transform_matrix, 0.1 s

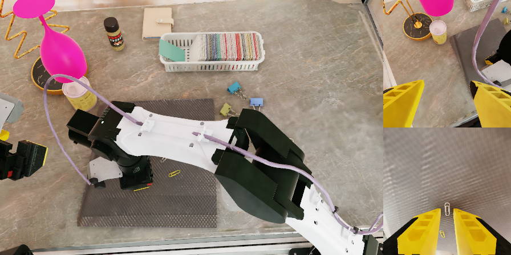R 208 102 21, 0 0 -100, 98 20 0, 22. L 235 304 166, 52 -25 -82, -42 -91 1, 79. Camera -21 -11 703, 45 -1 -89, -5 -100 -1
right matrix: -0.200 0.980 -0.001 0.208 0.980 0.200 -0.004 0.102 -0.004 -0.002 -1.000 0.021; gripper: 0.022
left matrix: 0.744 -0.420 0.519 0.235 -0.340 -0.907 -0.247 0.304 0.575 0.007 -0.818 0.166; gripper: 0.079

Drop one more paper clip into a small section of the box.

right matrix: -0.199 0.980 0.005 0.209 0.980 0.199 -0.005 0.102 -0.006 0.004 -1.000 0.011; gripper: 0.020
left matrix: 0.745 -0.421 0.518 0.235 -0.340 -0.907 -0.248 0.304 0.574 0.008 -0.819 0.166; gripper: 0.080
